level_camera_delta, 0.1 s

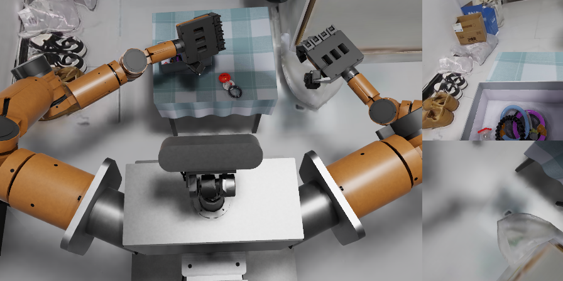R 323 1156 681, -8 99 8, -5 7 -100, 52, tips -94 -74 149, -106 -127 153, -80 -143 151, -37 -90 43, -19 -109 35. L -46 1173 791, -34 79 51, 58 -26 78, 26, tips -96 78 145, -95 113 147, -61 117 143, -37 90 43, -19 109 34. Camera 1279, -1 94 34, 100 1 0

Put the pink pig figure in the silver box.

R500500500500500500499t501500500i500499500m500500500r500500501l500500500 L489496518505512510498t500500500m500500500r500500500l500500500
